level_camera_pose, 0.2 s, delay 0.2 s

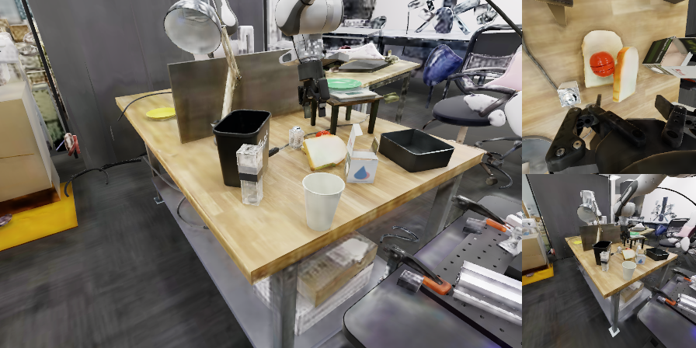R 160 310 880, 11 94 -32, 32 -34 -88, 89. Camera 444, -1 50 87, 100 3 0
R540577470511594468532466412089

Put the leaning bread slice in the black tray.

R540580472513594468535465413089
